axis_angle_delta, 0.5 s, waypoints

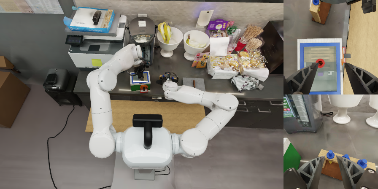R 553 -131 111, 82 6 -57, 7 -100 0, 21. L 520 41 156, 0 -22 -98, -100 -9 2, 51. Camera -162 16 1101, 49 2 -87, 3 -100 -1

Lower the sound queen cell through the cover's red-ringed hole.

right position: 1.8 0.1 -1.3; rotation: -0.25 0.70 0.66 0.1; gripper: 2.0
left position: 0.0 0.0 0.0; rotation: 0.47 0.74 0.49 0.1; gripper: 5.0
